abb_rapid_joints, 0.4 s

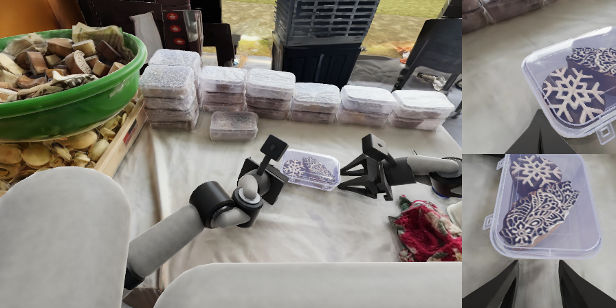R joints -66 76 -97 -98 42 -25 -32, 403 -203 18, 29 75 -60, 95 -28 11, 37. L joints 2 41 -45 -141 19 35 14, 433 -51 18, 69 -60 -40, -67 -74 -5, 0. Torso joints 520. Base. Camera 62 60 455, 70 1 -71, 0 -100 -1
T_ROB_R: MoveAbsJ [-66.1,75.8,-96.9,-98.0,41.8,-24.8,-31.6], vmax, fine, tool0;
T_ROB_R: g_MoveTo 36.7;
T_ROB_L: MoveAbsJ [1.8,41.2,-45.3,-140.9,19.2,35.5,14.2], vmax, fine, tool0;
T_ROB_L: g_MoveTo 0.0;
Set_torso [520.0];
Set_base [0.0,0.0,0.0];

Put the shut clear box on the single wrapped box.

T_ROB_R: MoveAbsJ [-66.0,75.9,-96.9,-97.7,41.8,-25.3,-31.7], vmax, fine, tool0;
T_ROB_R: g_MoveTo 38.0;
T_ROB_L: MoveAbsJ [1.1,42.9,-44.4,-140.8,20.4,34.2,10.7], vmax, fine, tool0;
